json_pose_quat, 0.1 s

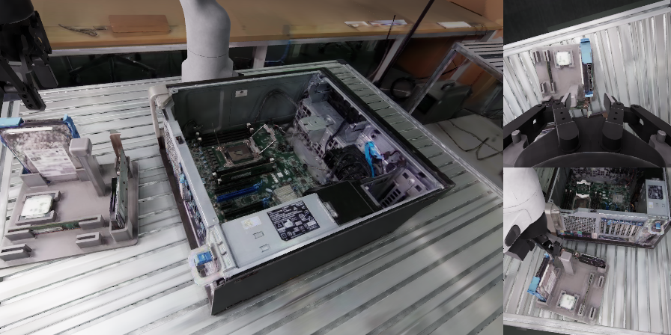R 381 -150 225, -1 0 -100, -94 -35 1, 52. Camera 669 199 492, -66 -1 -75, -19 97 15
{"arm": {"position": [0.381, -0.150, 0.225], "rotation": [0.003, 0.822, -0.569, -0.003], "gripper": 0.052}}

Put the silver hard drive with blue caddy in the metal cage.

{"arm": {"position": [0.388, -0.165, 0.215], "rotation": [0.002, 0.832, -0.555, -0.003], "gripper": 0.048}}
